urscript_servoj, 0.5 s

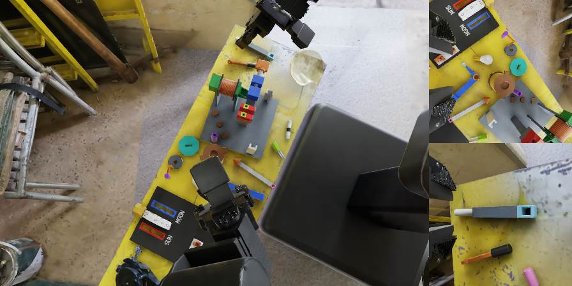R joints -50 -54 75 -99 67 -26 55, 456 -236 49, 37 -3 -93, 7 100 0, 36. L joints -105 85 -104 -134 117 65 30, 307 255 238, 23 -20 -95, -61 -79 2, 46. Camera 314 268 913, 9 -18 -98, -90 -44 0
servoj([-0.8664, -0.9414, 1.3118, -1.7325, 1.1732, -0.4549, 0.9539]) # right
rq_move(144) # right
servoj([-1.8302, 1.4829, -1.8168, -2.3460, 2.0450, 1.1313, 0.5211]) # left
rq_move(114) # left

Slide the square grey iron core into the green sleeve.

servoj([-0.8619, -0.8899, 1.3314, -1.6363, 1.2144, -0.4531, 0.8961]) # right
rq_move(146) # right
rq_move(112) # left
